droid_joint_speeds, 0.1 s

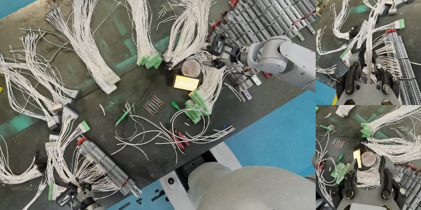R joints -68 -22 66 -110 -25 -12 39, 469 -251 231, 59 49 -64, 64 -77 0, 60. L joints 53 4 6 -113 -4 36 37, 313 525 141, 82 29 -49, 17 -95 -27, 15. Camera 345 65 921, 8 -5 -100, -53 -85 0

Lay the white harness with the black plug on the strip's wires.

[0.00, 0.00, 0.00, 0.00, 0.00, 0.00, 0.00, 0.50, 0.02, -0.06, 0.10, 0.13, -0.62, 0.07, 0.31, 1.00]
